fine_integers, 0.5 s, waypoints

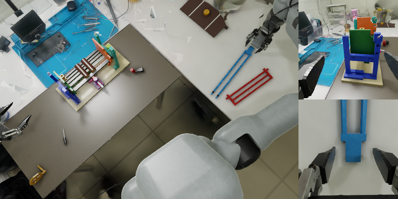R 281 -684 26, -2 6 -100, 95 30 0, 57. L 525 329 213, 40 -90 -17, -91 -41 1, 84. Camera 98 34 1074, 22 -14 -96, -55 -84 0
28061,-68380,2551,-18272,-24909,-614,5734,52470,32906,21252,16688,-10699,13957,8354

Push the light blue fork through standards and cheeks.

27972,-68265,1348,-18260,-24881,-626,5648,52481,32921,21247,16687,-10681,13954,8396
